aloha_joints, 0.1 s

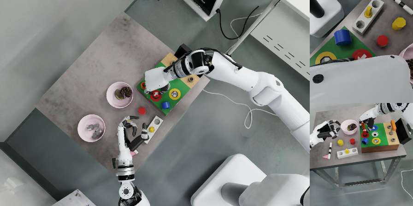R joints -86 -9 53 -45 22 -27 54, 573 15 100, -37 33 -87, 68 74 -1, 23, tips -39 128 189, -45 170 207, -50 121 152, -70 125 143, -91 131 136. L joints -34 28 -7 -92 34 23 -29, 523 138 192, 7 -96 27, 99 4 -12, 23, tips 22 99 201, 22 158 213, 33 118 159, 55 122 155, 77 127 151. Camera 441 145 1001, 12 -11 -99, -69 -73 0
[-0.601, 0.482, -0.123, -1.608, 0.598, 0.409, -0.507, 0.23, 0.022, 0.099, 0.201, 0.022, 0.158, 0.213, 0.033, 0.118, 0.159, 0.055, 0.122, 0.155, 0.077, 0.127, 0.151, -1.509, -0.163, 0.919, -0.781, 0.378, -0.473, 0.947, 0.25, -0.039, 0.128, 0.189, -0.045, 0.170, 0.207, -0.050, 0.121, 0.152, -0.070, 0.125, 0.143, -0.091, 0.131, 0.136]

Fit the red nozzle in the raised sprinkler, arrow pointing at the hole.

[-0.601, 0.482, -0.123, -1.608, 0.598, 0.409, -0.507, 0.30, 0.022, 0.100, 0.201, 0.022, 0.158, 0.213, 0.033, 0.118, 0.159, 0.055, 0.122, 0.155, 0.077, 0.127, 0.151, -1.497, -0.163, 0.923, -0.780, 0.387, -0.475, 0.933, 0.00, -0.039, 0.128, 0.189, -0.045, 0.170, 0.207, -0.050, 0.121, 0.152, -0.070, 0.125, 0.143, -0.091, 0.131, 0.136]
